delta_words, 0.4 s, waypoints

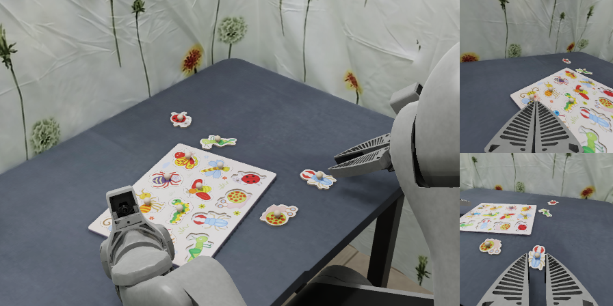R 203 705 965, -76 57 32, 39 0 92, 31. L -163 710 801, -21 47 86, 94 -13 30, 0. Camera 752, 0 57 82, 100 0 0

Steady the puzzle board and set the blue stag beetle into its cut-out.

R left 8 down 6 away 4 tipaway 0 open 1 L left 1 down 1 away 2 tipleft 1
